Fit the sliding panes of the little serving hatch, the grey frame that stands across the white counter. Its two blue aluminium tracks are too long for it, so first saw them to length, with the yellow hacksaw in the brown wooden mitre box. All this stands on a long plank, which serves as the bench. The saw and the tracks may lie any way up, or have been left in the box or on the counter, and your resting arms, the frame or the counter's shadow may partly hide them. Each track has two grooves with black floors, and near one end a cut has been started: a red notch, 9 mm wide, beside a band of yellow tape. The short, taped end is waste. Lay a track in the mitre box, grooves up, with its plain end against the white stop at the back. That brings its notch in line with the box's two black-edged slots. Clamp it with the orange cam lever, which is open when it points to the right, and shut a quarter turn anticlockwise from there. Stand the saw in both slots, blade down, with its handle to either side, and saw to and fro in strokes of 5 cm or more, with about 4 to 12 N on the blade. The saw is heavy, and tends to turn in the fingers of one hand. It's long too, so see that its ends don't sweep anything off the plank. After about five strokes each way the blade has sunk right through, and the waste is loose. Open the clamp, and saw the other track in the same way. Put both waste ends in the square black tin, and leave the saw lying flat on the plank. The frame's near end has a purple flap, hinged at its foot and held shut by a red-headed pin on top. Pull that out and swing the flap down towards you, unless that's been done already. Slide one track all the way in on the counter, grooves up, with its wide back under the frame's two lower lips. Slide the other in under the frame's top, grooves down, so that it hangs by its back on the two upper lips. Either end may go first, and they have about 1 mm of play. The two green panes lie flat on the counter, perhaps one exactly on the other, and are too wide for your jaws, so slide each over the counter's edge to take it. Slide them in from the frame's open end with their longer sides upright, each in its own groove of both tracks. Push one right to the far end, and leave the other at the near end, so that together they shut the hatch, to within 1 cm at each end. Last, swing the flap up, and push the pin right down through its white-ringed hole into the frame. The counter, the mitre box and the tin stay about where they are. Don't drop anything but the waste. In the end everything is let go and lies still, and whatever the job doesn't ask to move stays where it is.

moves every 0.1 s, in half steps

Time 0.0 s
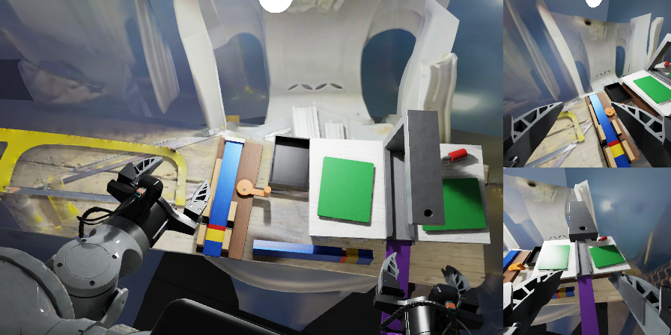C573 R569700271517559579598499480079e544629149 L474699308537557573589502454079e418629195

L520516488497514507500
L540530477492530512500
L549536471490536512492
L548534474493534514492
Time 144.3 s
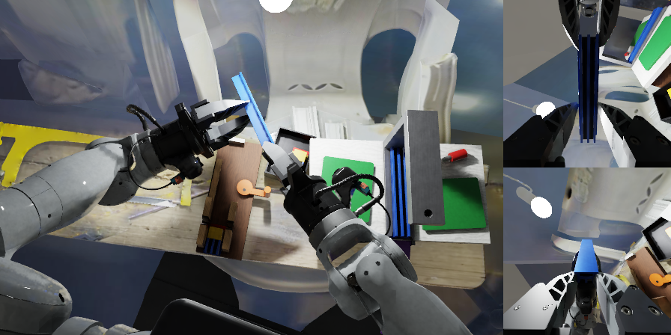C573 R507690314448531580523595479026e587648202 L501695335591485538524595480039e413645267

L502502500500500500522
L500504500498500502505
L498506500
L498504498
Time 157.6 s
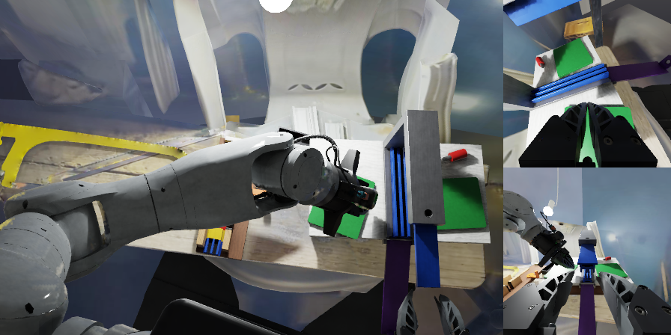C573 R569697258504520598600501496039e602616172 L556723300565576496469521407000e442654276

R501500496498500498487 L502496561
R502500500500500500492 L504494571
R500500500500500500484 L505502564
R502500500500500500485 L507510564
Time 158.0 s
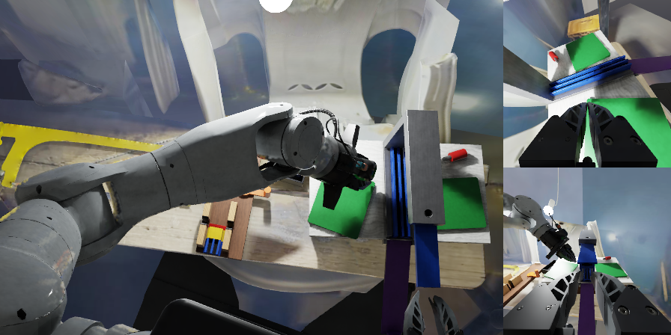C573 R569697258504521598600501496019e602616172 L556724312565576496469522407000e446652280

R503500514500500500492 L507520542
R501500526 L507526515
R502496540e493510497 L503518487
R503496546e491514498 L498506478
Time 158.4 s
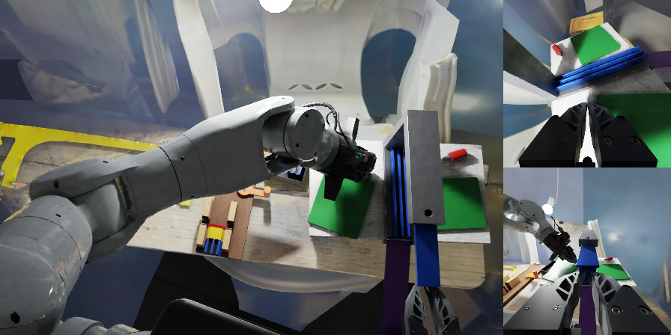C573 R569698263503522598600501497015e602617173 L557727315565576497470522407000e449652281

R506496550 L499500467
R505494554 L499500464
R506492560 L500500459
R506492558 L498502460
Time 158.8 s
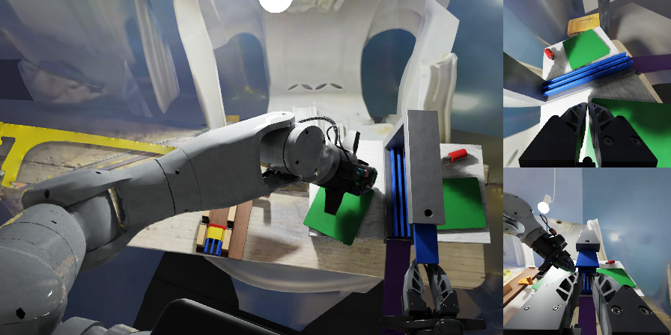C573 R569698273503522597600501496015e601620174 L557727309565576497470522407000e447653278

R504492538 L497502474
R504494532 L496504478
R505494534 L494504479
R505494534 L495504475
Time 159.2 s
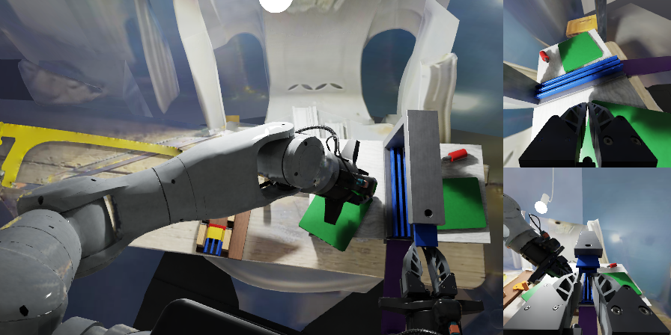C573 R569698279503522597600501496015e600623175 L557727305565576497470522407000e445654276

R506494527 L496504478
R504494522 L494504481
R505494515 L494504483
R505494513 L494504483
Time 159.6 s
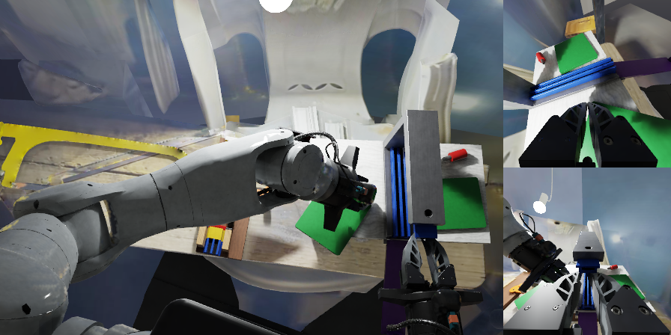C573 R569698281503522598600501496015e600624176 L557727302565576497470522407000e444654275

R505494513 L494504481
R505494513 L492504483
R504494511 L492504483
R504494509 L495506487
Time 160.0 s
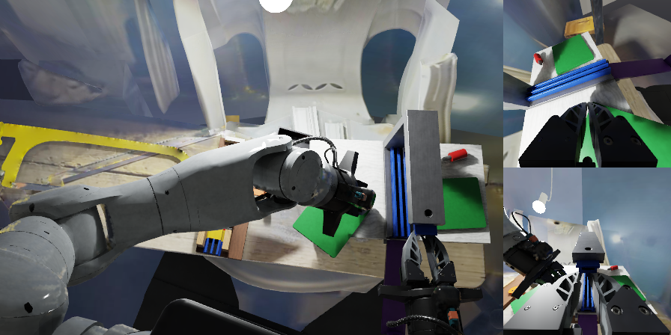C573 R569698283503522598600501496015e600625176 L556727300565576497470522407000e443655274

R504494507 L496506491
R504494507 L496506493
R506494507 L496506493
R505494505 L496506493
R503494505 L496506493
R503494504 L497504495
R503494504 L497504495
R503494504 L497504495
R503494504 L497504495
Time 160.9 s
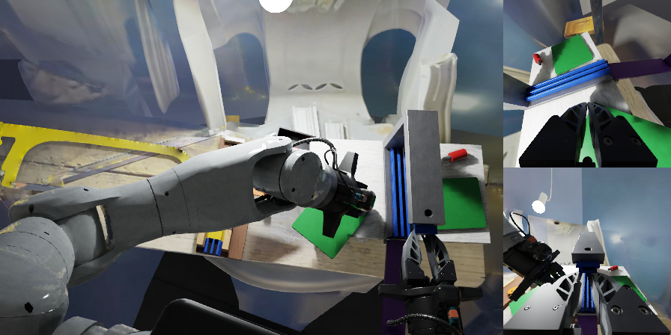C573 R569698283503522598600501496015e600625176 L556727300565576497470522407000e442655273

R503494504 L497504496
R503496504 L498502498
R503496504 L498502498
R503496504 L498502498
R503496504
R503496504
R503496504
R503496504
R501496504
R500496502
R500496502
R500496502
R500496502
R500496502
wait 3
L480480504500500502514
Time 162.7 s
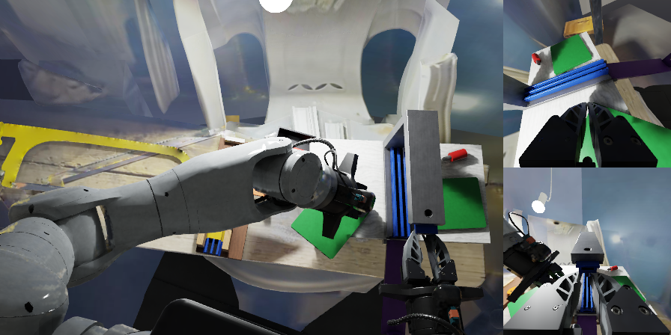C573 R570698283503522598600501496015e600625176 L555727299565576496470521407002e441654273

L461456508500500502506
L459438519
L456454515500494502510
L446476505499490506514
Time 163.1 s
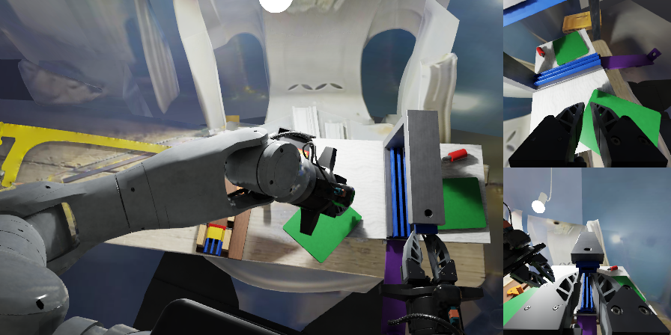C573 R570698283503522598600501496015e600625176 L543721299560580497471518406012e431652274

L440488496500490508508
L468488503501494504500
L470488502501496504516
L453490499500494508516
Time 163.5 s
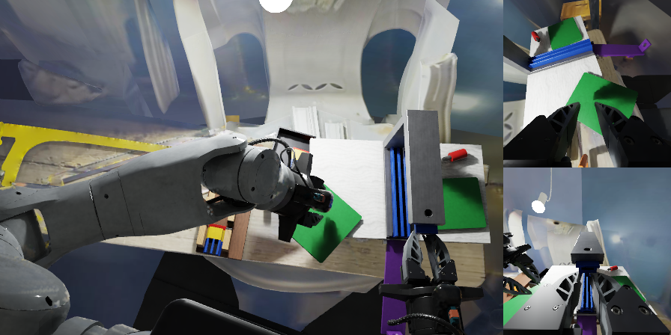C573 R570698283504522598600501496015e600625176 L532722297554584498473514405027e424650272

L438496496498492511509
L470492502501494504500
L470492502501494504517
L453494498500494508516
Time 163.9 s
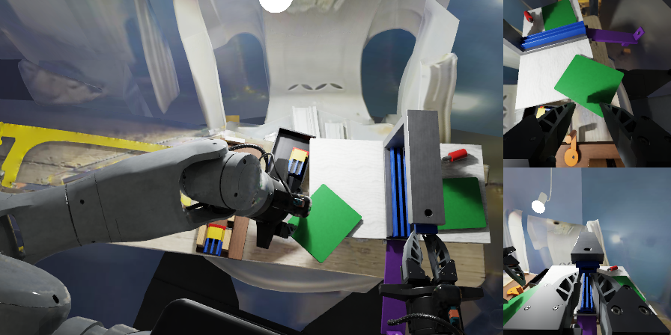C573 R570698283504522598600501496015e600625176 L521723294547588498476510403043e417647270

L438500496500494512509
L469494500501496506500
L471496500501496506516
L454498497500496510516
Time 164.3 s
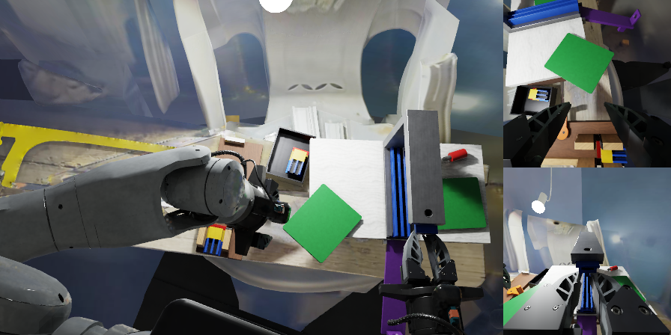C573 R570698283504522598600501496015e600625176 L510725291539592497478506403059e412644268

L440504494499496515509
L470496502501496506500
R500500492 L470498502503498505509
R499500484 L453502498502496510509
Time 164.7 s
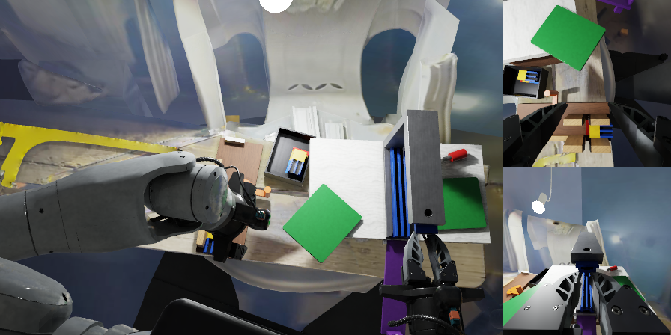C573 R570697282504521598600501496015e600624176 L499727288531595497480503402069e407641267

R498500482 L444504495500496512505
R497502484 L469498500501498506500
R495502487498498500494 L478496504503500505500
R493502487498498500494 L478498504503500505500
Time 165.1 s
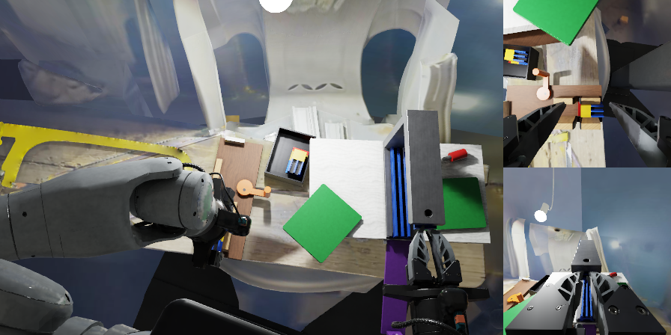C573 R570692283504516599600501496010e600623176 L489728286523597496481501402072e403637266

R496530472489500498500 L480500502503500504500
R494532471489500498500 L484498501503498504500
R494532471488500500500 L489496504
R496532472488498500500 L495496507502500500500
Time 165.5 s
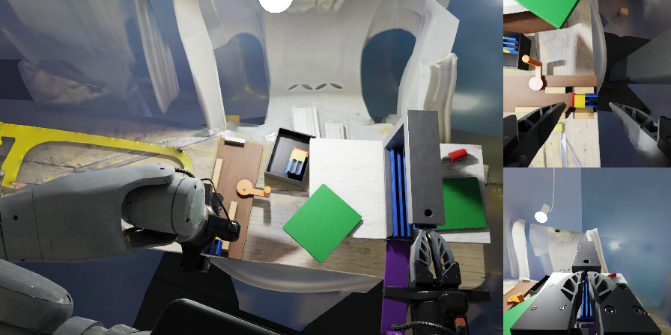C573 R570691282504516599600501496008e601622176 L484729284519598496482499402072e401636265

R496534472488498500500 L498496511
R496536472487500499500 L500494512502500500500
R494534473487500499500 L498494511504500501500
R495534475488500500500 L500496510e500504492
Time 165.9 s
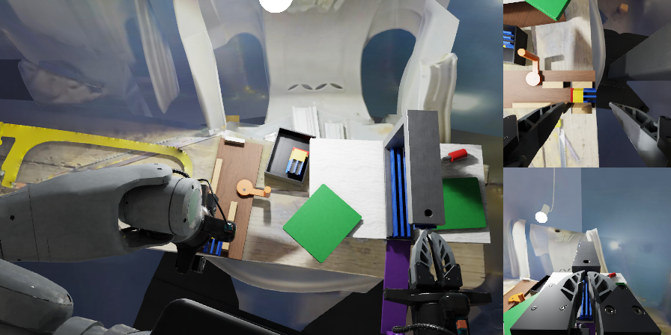C573 R570691281504516599600501496008e601622175 L481730284517599496481499402072e401635265

R497534474490500500500 L502496510504500499500e500504490
R497536474489500498500 L506494511
R497538474487498499500 L511492514
R495538476488498500500 L511492514
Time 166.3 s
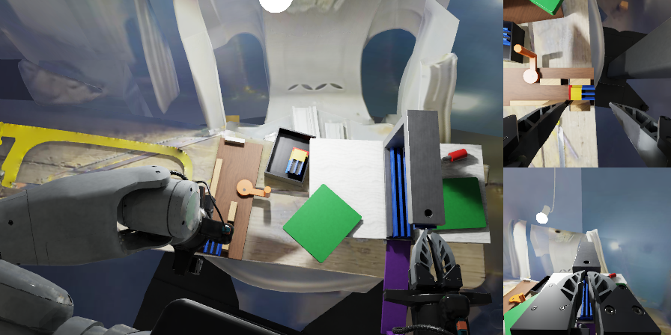C573 R570691281503515599600501496008e601622175 L480730283516599496481499402072e400635264

R497538476487500499500 L511492514
R497538476487500499500 L513492514
R495536476488500500500 L513492514
R495536476488500500500 L511492514
R495536476487500499500 L511492514
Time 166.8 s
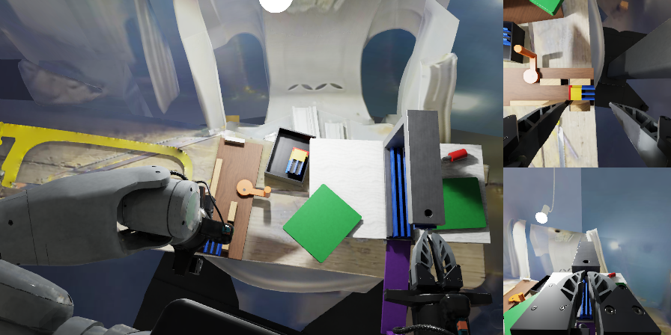C573 R570691281504516599600501496008e601621175 L480730283516599496481499402072e400635264

R495536476487500499500 L513492514
R495536476490498500500 L513494514
R495536476490498500500 L511494514
R497538476487500499500 L511492514
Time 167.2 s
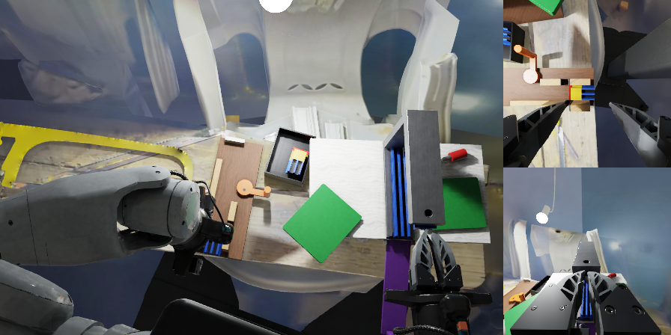C573 R570691281504516599600501496008e601621175 L480730283516599496481499402072e400635264

R495536476487500499500 L511492514
R495534476488500500500 L511492514
R500500500500500500500 L500500500500500500500
R500500500
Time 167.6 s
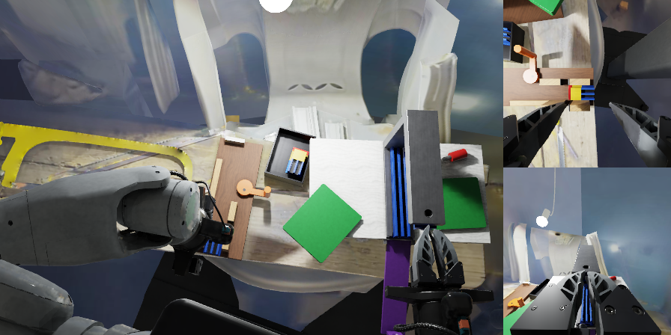C573 R570688283504512599600502496008e601621175 L480730283515599495481498402072e400635264

R498518490494500499500
R496534480490500500500 L505498505
R496534480490500500500 L505498505
R496536480487500499500 L503498505
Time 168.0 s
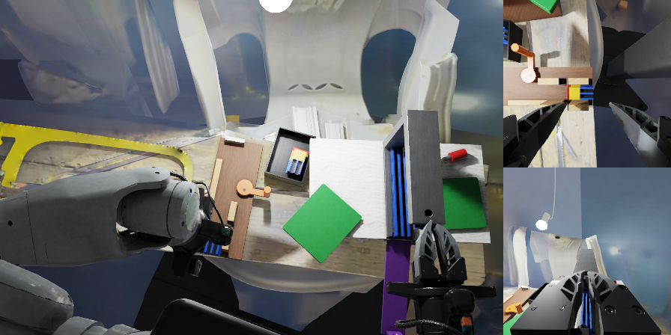C573 R570687284504511599600502496008e601621176 L480730282515599495481498402072e400635264

R498536478487500499500 L503498505
R496534478490498500500 L505498505
R496536478490498500500 L505498505
R498538478487500499500 L505498505
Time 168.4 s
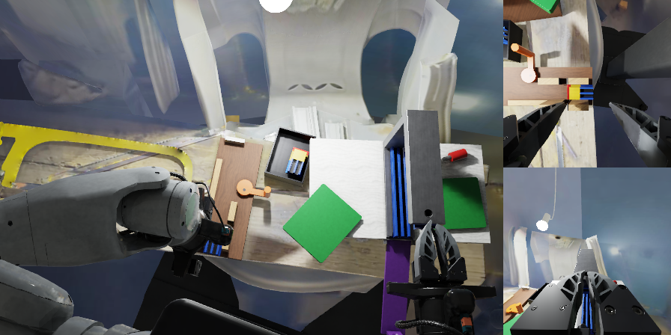C573 R570686284504511599600502496008e601621176 L480730282515599495481498402072e400635264

R498538480487500499500 L503498505
R498536480487500499500 L503498505
R496536480487500499500 L503498505
R496536478490500500500 L519510514504500497500
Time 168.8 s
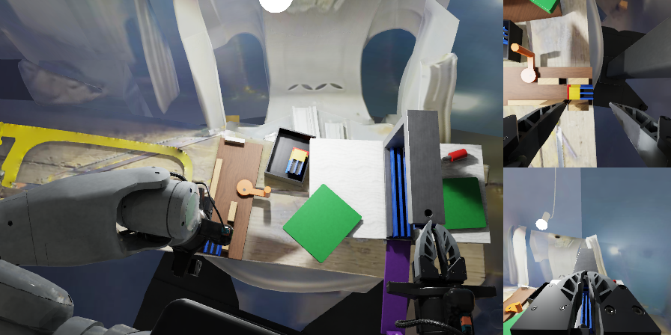C573 R570686284504511599600502496008e601621176 L480731283515599495481498402072e401636264

R498536478490500500500 L535524523505502495500
R498538478487500499500 L531538512
R496538478487500499500 L517548505
R496536478488498500500 L508536498
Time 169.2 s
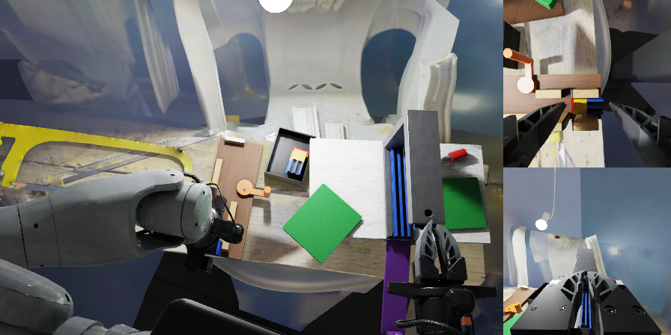C573 R571687284504511599600502496008e601622176 L485738285517598497481500402072e405641264

R496536478488498500500 L504518501
R498536478489500498500 L503506504500500498460
R496534480489500498500 L504502501500500498460
R496536480488500500500 L502500502500500500460
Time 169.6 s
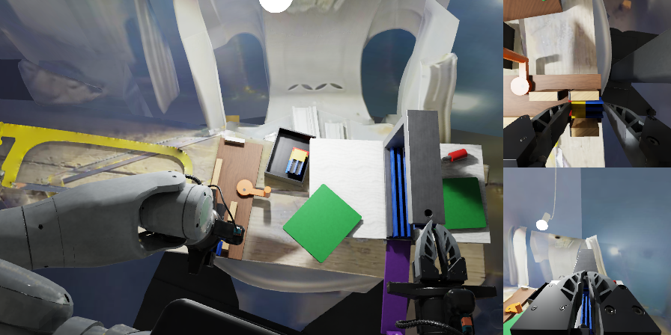C573 R571686284504511599600502496008e601621176 L485740285517598496480500402050e406641263

R498538478488500500500 L503498504502500500460
R496536478487500499500 L503498504502500500460
R496536478489500498500 L503498504500500500460
R496536478490498500500 L503470504
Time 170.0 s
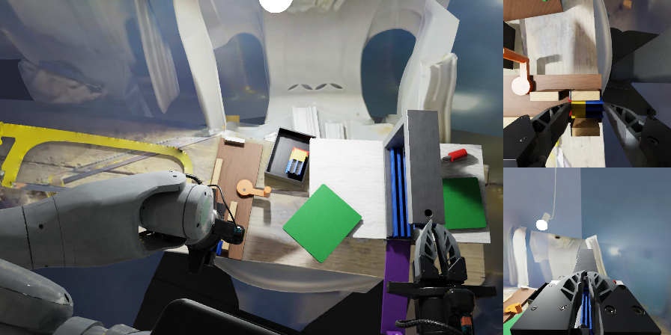C573 R570686284504510599600502496008e601621176 L485739285517598496480499402050e406641264

R498538478488500500500 L503440505
R498538478487500499500 L506426511
R498536478487500499500 L520446537495500495490e502494518
R496536478487500499500 L533466559491500494490e522508528
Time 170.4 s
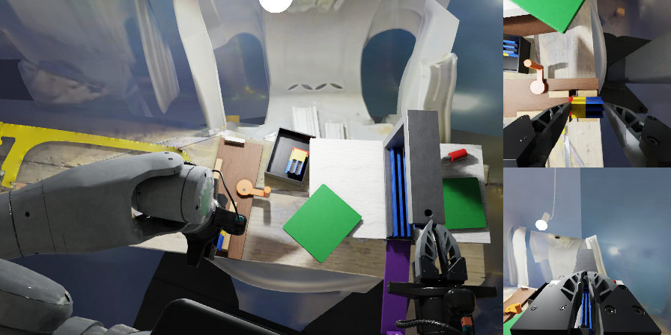C573 R571686284504511599600502496007e601621176 L487728288518598491480495402050e405639267

R496536478487498499500 L534474575491500494490
R496536478488498500500 L537480572493502495490
R496536478490500500500 L540488574
R496536480489500498500 L542492567497502496490
